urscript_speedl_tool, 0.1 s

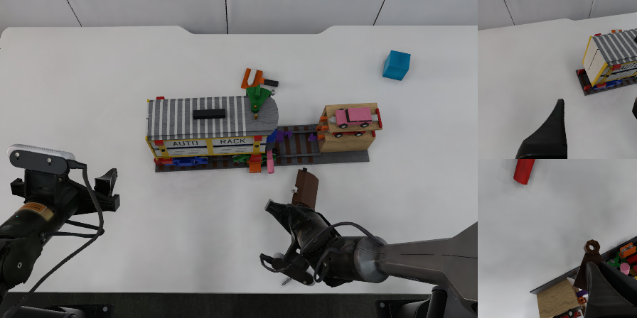R 117 763 193, -3 86 50, -88 -26 40, 7. L -258 611 229, 14 64 75, 99 -1 -17, 77. Camera 845, -1 92 38, 100 1 0

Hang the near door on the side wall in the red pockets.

speedl(in_tool([-0.030, 0.098, -0.039, -0.15, -0.01, 1.22]), a=5) # right
rq_move(255) # right
speedl(in_tool([0.000, 0.000, 0.000, 0.00, 0.00, 0.00]), a=5) # left
rq_move(55) # left
